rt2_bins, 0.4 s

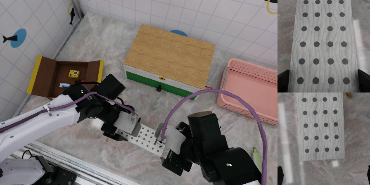R 236 -68 166, 7 45 -89, 99 -12 2, 92. L 246 76 123, -6 -61 -79, -100 7 1, 74. Camera 144 0 753, 36 14 -92, 35 -94 0

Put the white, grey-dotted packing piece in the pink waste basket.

0 129 133 117 128 128 128 2 129 128 128 128 127 128 82
